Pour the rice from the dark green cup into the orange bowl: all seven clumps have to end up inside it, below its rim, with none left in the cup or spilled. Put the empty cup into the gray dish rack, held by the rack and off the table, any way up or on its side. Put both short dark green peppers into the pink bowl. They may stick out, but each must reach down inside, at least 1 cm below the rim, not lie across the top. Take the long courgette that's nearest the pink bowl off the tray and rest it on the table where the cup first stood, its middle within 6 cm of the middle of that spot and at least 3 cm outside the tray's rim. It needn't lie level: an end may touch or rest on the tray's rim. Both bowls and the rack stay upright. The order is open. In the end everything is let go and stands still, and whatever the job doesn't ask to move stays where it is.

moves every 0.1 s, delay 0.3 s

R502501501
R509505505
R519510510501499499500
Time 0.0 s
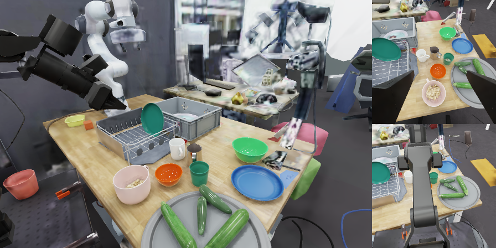C526 R447542375561565545559501419086

R529516515
R536522517501498499500
R542528518502497498500
R545534518502497497500
R547540516502497497500
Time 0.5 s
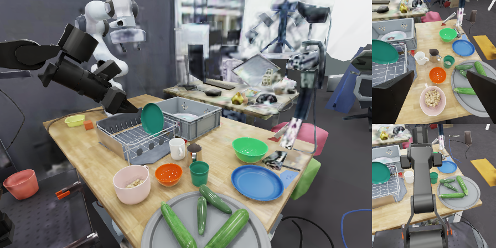C526 R455548380561564546560501420086

R547546513502497498500
R546550509503497497500
R542552505503497496500
R537554501502497496500
R531553498501497497500
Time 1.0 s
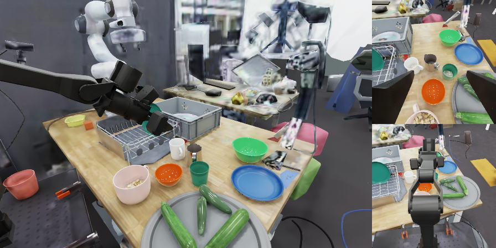C526 R478568387561560551563502423086

R526551495502497497500
R520547493502497496500
R515541493501497496500
R510533493501498497500
R506524495
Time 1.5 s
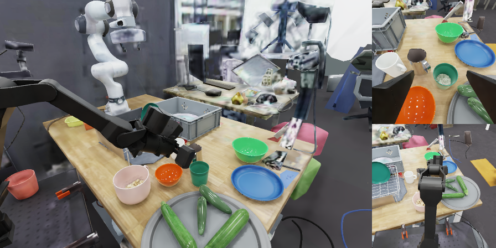C526 R494595386562555556567501426086

R503513497
R502505499
hold
hold
hold
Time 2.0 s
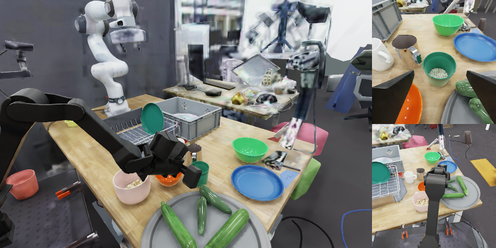C526 R498608383562552558568500427086

hold
R506505505
R517519514
R525531521
R521529518
R510514509
R503501503
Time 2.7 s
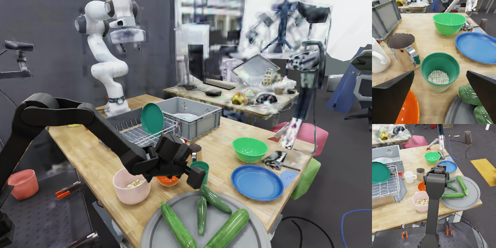C526 R502613387562552559569500428086

R501498500
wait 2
R500499500500500499494
R500499500500500499494
R500499500500500500488
R500500500500500500488
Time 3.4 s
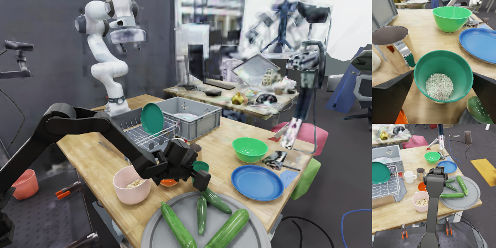C526 R506619391562552559569499428084

R500499500500500499488
R500499500500500500488
R500498500500500500494
R500493500500500500488
R496491498495496495494
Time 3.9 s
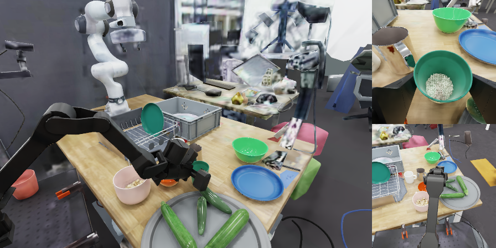C526 R506619390562552559569499428068

R492490497490492490494
R491491496487490487494
R491489496487490486504
R491489496487490486500
R491490496487490487500
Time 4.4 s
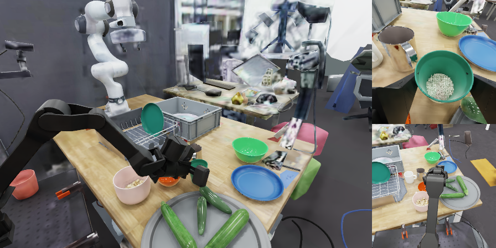C526 R504615390562552559573487433066

R491489496488490487500
R490489496488490486500
R490489496487490486500
R490490497487491487500
R491490498487491487500
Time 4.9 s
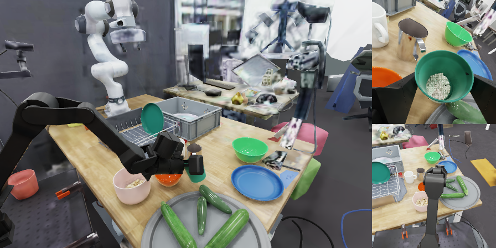C526 R500609388563550559577458453066

R491491498487491486500
R495495499492494492500
R498499499497498497500
hold
hold
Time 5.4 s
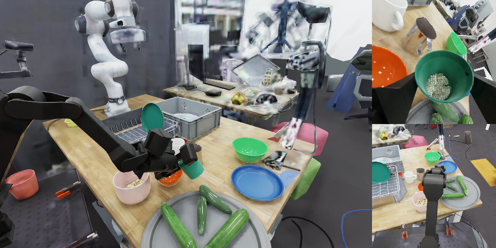C526 R495605387564548560571433477066

hold
hold
R497498500495496495500
R496495500491491490500
R494494500488489488500
R493494500488489488500
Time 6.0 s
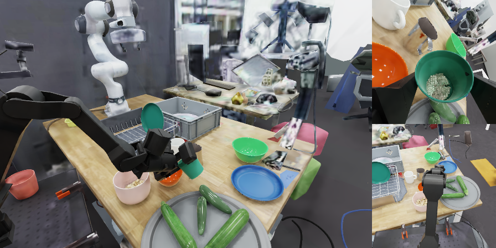C526 R495604387564548560570432479066

R493495501488489488500
R492495503489489488500
R492495504489489488500
R491497504489489488500
R492497505489489487500
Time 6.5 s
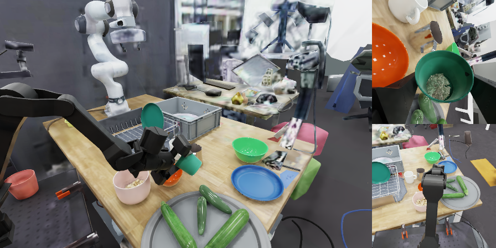C526 R492601387562547563556418506066

R493499505489489487500
R493500505489490487500
R493499505488490487500
R493500505488491487500
R495499504488491487500
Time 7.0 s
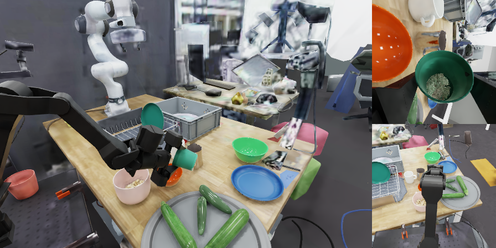C526 R488600389560546566534411531066

R496499504488491487500
R496499504488491486500
R496499504488491486500
R495499503488492487500
R498499502493495492500
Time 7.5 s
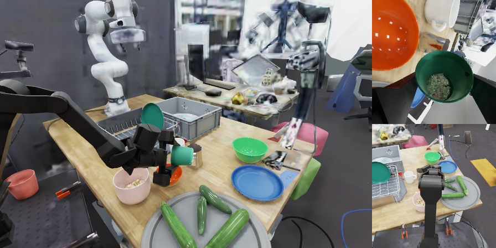C526 R485600392559546567508415552066

R498500502493495492500
R497499502492494490500
R497500502493495492500
R497500502492495492500
R497500502491494490500
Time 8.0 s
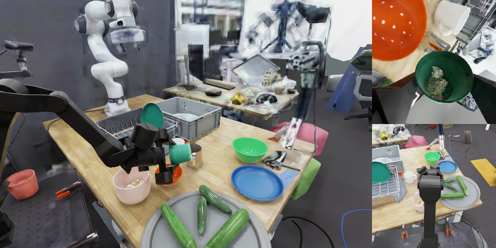C526 R483600393559546567486425564066

R497499502493494491500
R497500501492494491500
R496499502490493489500
R498500501492495492500
R497500502493495492500
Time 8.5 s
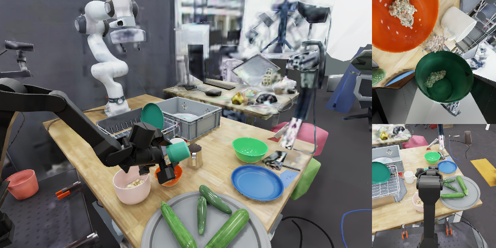C526 R482600394559546567468437571066

R497500502491493490500
R497500502488491486500
R496500502488491486500
R497500501493495492500
R499499500497499497500
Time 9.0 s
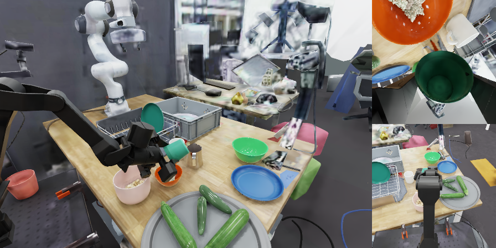C526 R480599395559546567450456575066

hold
hold
hold
hold
R500488500
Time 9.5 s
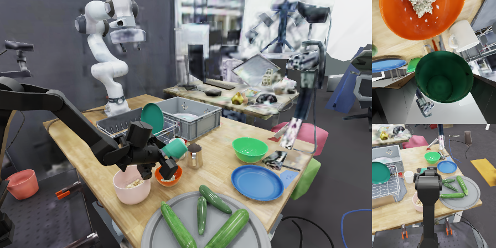C526 R479599395560546566442468575066

R499475500
R500480500515510516500
R501493500529520532500
R500501500536525540500
R500500500535525539500
R500501500535525539500
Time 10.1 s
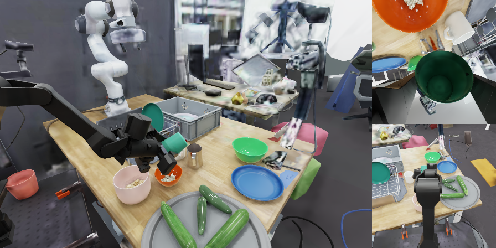C526 R479593395559546566453452574066

R500500500536525540500
R500500500536525540500
R500499500535525539500
R500499500535525539500
R501499500536525539500
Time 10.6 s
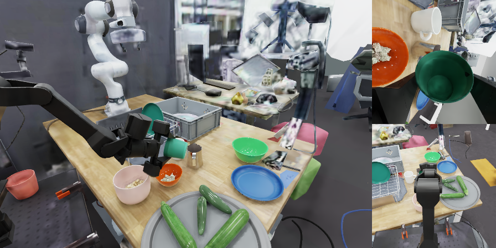C526 R480593395559546567533411532066

R501499500536525539500
R500500500536525539500
R493485510524521529500
R487469518512517519500
R482460525506515512500
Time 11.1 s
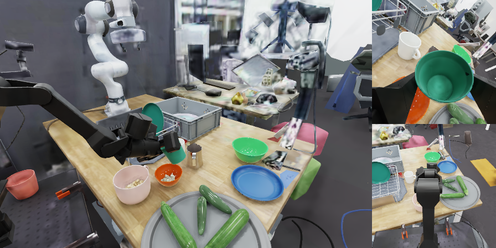C526 R480593394559545567580456459066

R480460525507515511500
R479460527508516511500
R479459528508516510500
R488475517505510506500
R496491505501503502500
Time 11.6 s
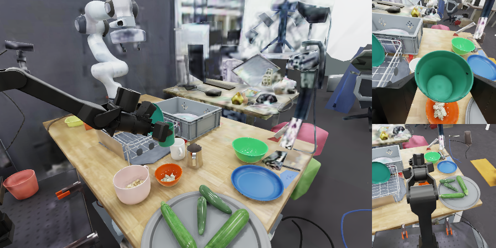C526 R473578404564550558571491430066

R501501498
hold
hold
hold
hold
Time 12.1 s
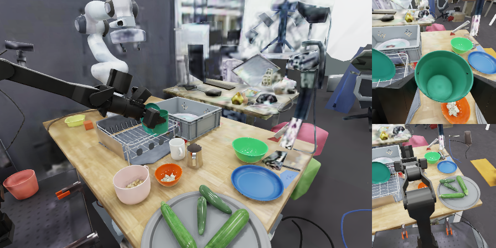C526 R469569410567552553562499422066

R498502509500499500500
R493510532500494500500
R481521564500488500500
R466534588500483500500
R448543602500480500500
R433551603500479500500
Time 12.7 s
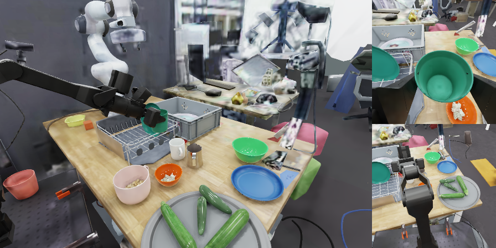C526 R466572418564552557567499425066

R423556594500479500500
R422555577501481500500
R432546556501485500500
R457529532500491500500
R483511513500497500500
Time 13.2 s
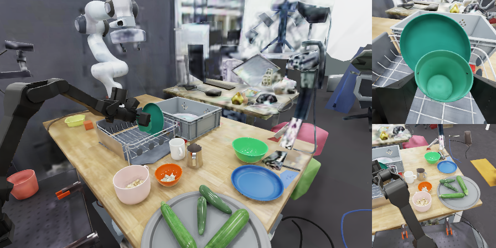C526 R436597465541552575588499453066

R498502503
hold
hold
hold
hold
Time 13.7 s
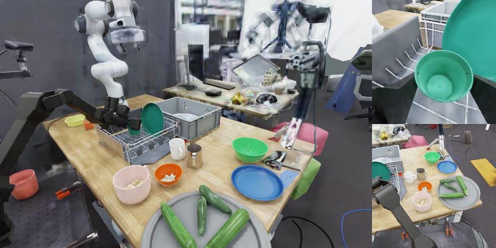C526 R421607477532552579593499463066

R499501500500500500520
R501499500500500500520
R498497495500500500513
R497493491
R498474490499502504500
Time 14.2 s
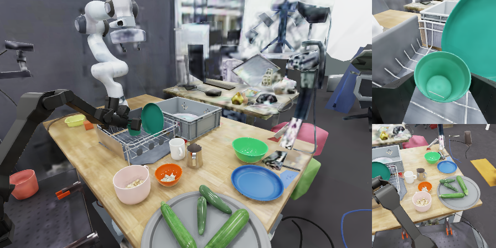C526 R421607477532552579593499463081

R502455492498505509500
R503464496499504506500
R501487499
R499503499
R498501500
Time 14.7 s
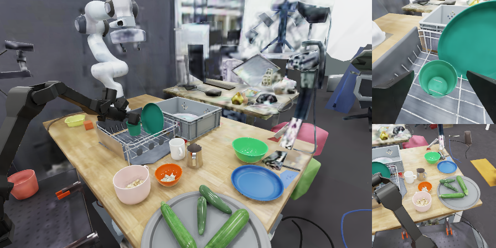C526 R421595474532554577591505459087

hold
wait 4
R506480492499503505494
R512460484498506509494
R518449478499510511488
R519454474499511511488
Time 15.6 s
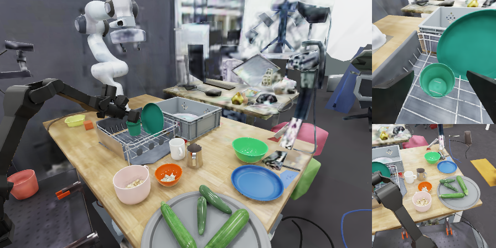C526 R421593473532556577591506458084

R521460470499511511488
R524462468499512510488
R527464465499513510488
R527467464499514511500
R517481478499509507500
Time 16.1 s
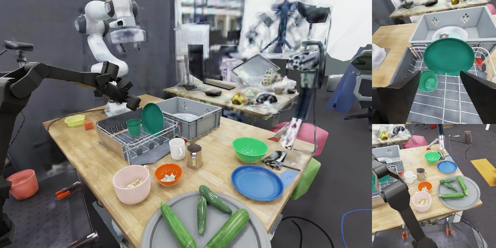C526 R431571461534563569580520443056

R505494493500503502500
R498502502
R499503501
hold
hold
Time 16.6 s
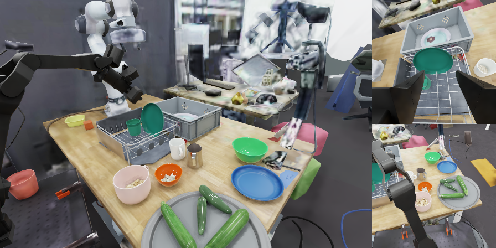C526 R439560451538568563567527431052

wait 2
R507504497499502502500
R530514488499510505500
R559528473500519510500
R585543455501528514500
R599553436501535517500
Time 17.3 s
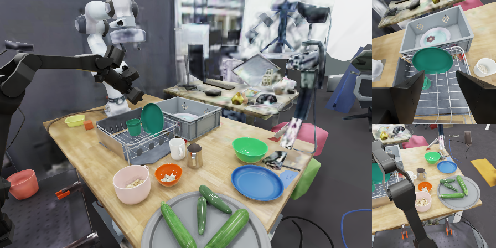C526 R442562450538569562566527430052

R605562415502541519500
R601565397504545520500
R590568385506545520500
R574566380507544518500
R555560383507541515500
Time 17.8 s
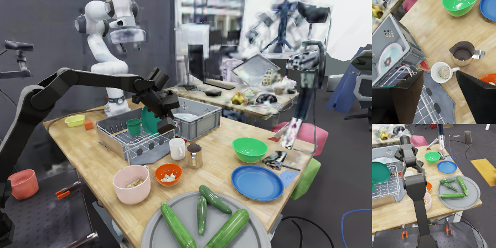C526 R485587419547580538508539408052

R536552398506536513500
R522539422505528509500
R511522452504516505500
R504508482502506502500
R501501498
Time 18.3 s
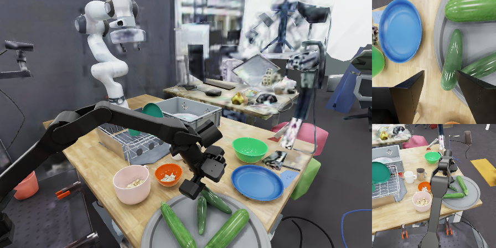C526 R514616364542590513438539432052

hold
hold
hold
hold
hold
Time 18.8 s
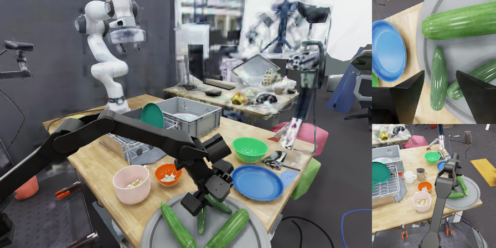C526 R516620356540591512430539440052

R501502501
R502503502
R502504502
R502503502
R502504501
R503503502
R503503502
